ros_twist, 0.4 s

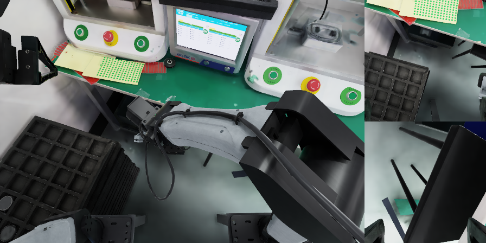R 274 11 9, 37 -13 -92, 92 -5 38, 74. L 273 273 314, 49 1 -87, -2 -100 -2, 98. Camera 53 0 561, 43 -1 -90, -1 -100 0

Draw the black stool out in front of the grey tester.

right_twist: {linear: {x: 0.008, y: 0.043, z: -0.090}, angular: {x: -0.28, y: -0.01, z: 0.40}}
right_gripper: {position: 0.073}
left_twist: {linear: {x: 0.000, y: 0.000, z: 0.000}, angular: {x: 0.00, y: 0.00, z: 0.00}}
left_gripper: {position: 0.098}
